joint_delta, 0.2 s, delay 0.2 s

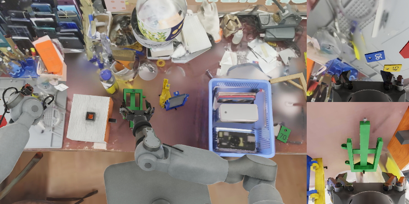R joints -42 70 -36 102 -112 0 -73, 483 31 75, 77 5 -63, 14 96 24, 88. L joints 9 -31 46 -82 66 -8 56, 588 485 93, 48 38 -79, -61 79 1, 76. Camera 177 11 1228, 24 -4 -97, -18 -98 0

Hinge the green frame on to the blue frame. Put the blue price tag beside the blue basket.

R487506515500488513505501 L503460487576481535524499
